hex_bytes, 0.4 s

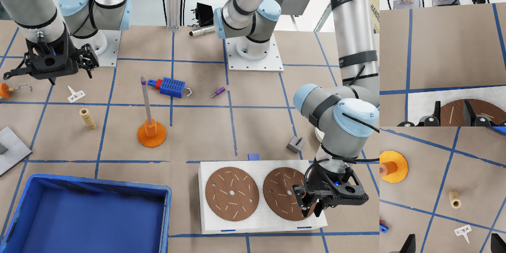R -277 514 430, -6 99 12, -95 -3 -31, 88. L 367 669 134, 4 89 -45, -100 5 3, 30. Camera 813, 5 86 50, 100 -6 0

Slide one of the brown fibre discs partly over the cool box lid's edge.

80080080080080080000082481C8107FC8197E5A7E
